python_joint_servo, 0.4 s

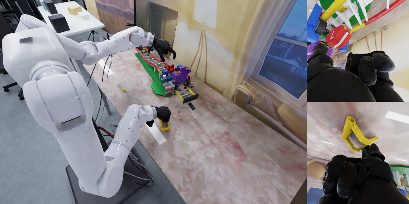R joints -98 -62 55 -106 -83 40 24, 403 -157 35, 21 36 -91, -87 50 -1, 9, tips -8 -140 175, -8 -163 177, -18 -134 104, -4 -136 98, 14 -135 95. L joints 47 -69 -62 -71 54 -22 -29, 623 84 237, -12 -68 -72, 98 -19 2, 59, tips -11 115 200, -5 191 190, 1 131 108, 14 131 99, 30 132 94. Camera 39 -550 773, 39 54 -75, 81 -59 0
right.servo_j([-1.702, -1.081, 0.963, -1.842, -1.456, 0.690, 0.424])
right.gripper.move(0.009)
right.move_thumb(-0.008, -0.140, 0.175)
right.move_index(-0.008, -0.163, 0.177)
right.move_middle(-0.018, -0.134, 0.104)
right.move_ring(-0.004, -0.136, 0.098)
right.move_little(0.014, -0.135, 0.095)
left.servo_j([0.819, -1.196, -1.076, -1.239, 0.948, -0.381, -0.507])
left.gripper.move(0.059)
left.move_thumb(-0.011, 0.115, 0.200)
left.move_index(-0.005, 0.191, 0.190)
left.move_middle(0.001, 0.131, 0.108)
left.move_ring(0.014, 0.131, 0.099)
left.move_little(0.030, 0.132, 0.094)

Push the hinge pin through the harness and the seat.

right.servo_j([-1.670, -1.006, 0.974, -2.007, -1.518, 0.681, 0.633])
right.gripper.move(0.000)
left.servo_j([0.933, -1.094, -1.052, -1.542, 1.018, -0.261, -0.667])
left.gripper.move(0.047)
left.move_thumb(-0.004, 0.122, 0.199)
left.move_index(0.000, 0.186, 0.188)
